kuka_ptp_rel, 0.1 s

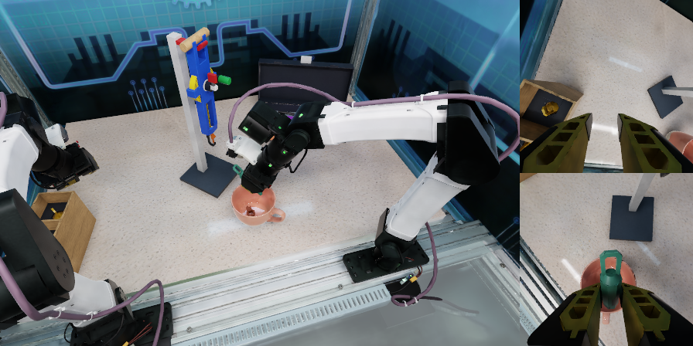R joints 51 84 62 -39 0 1, 227 -28 140, 30 37 -88, 77 -64 0, 23. L joints 14 76 65 -52 11 -7, 315 349 185, 48 -7 -87, 25 -94 21, 33. Camera -225 73 694, 64 -17 -75, -26 -96 0

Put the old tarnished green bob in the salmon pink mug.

R: GRIP(0.0)
L: PTP_REL {A1 1.45, A2 2.38, A3 2.74, A4 -2.82, A5 -0.91, A6 0.02}
L: GRIP(33.9)
